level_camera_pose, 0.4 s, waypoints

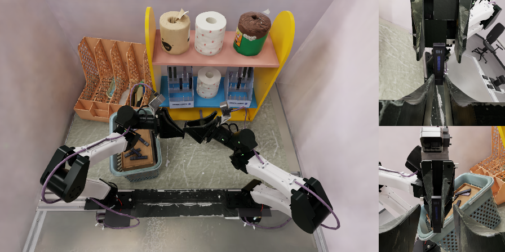R 18 640 381, -87 -31 38, 17 53 83, 46. L -10 669 369, 99 -13 -11, -16 -54 -83, 13. Camera 951, 3 86 51, 100 -3 0
R504660345413469538517553583046 L498667342599487489484446417013

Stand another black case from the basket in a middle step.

R504660345413468538517552583046 L498667342599487489484447417000
